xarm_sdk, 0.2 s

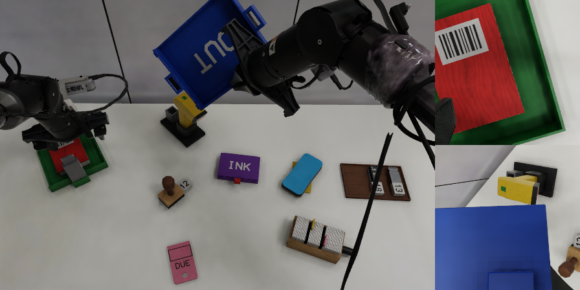R 429 -26 281, 48 40 -78, -50 -61 -62, 3. L 472 317 77, 30 5 -95, 25 -97 3, 92. Camera -2 20 688, 59 -1 -80, -2 -100 0
right.set_servo_cartesian([429.2, -26.1, 281.1, -141.9, -5.0, -43.7])
right.set_gripper_position(24)
left.set_servo_cartesian([472.0, 316.6, 76.9, 178.0, -17.8, 15.4])
left.set_gripper_position(781)

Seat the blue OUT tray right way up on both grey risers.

right.set_servo_cartesian([429.1, -26.0, 281.0, -141.9, -4.9, -43.7])
right.set_gripper_position(0)
left.set_servo_cartesian([469.2, 286.5, 98.6, 177.9, -25.5, 4.7])
left.set_gripper_position(789)
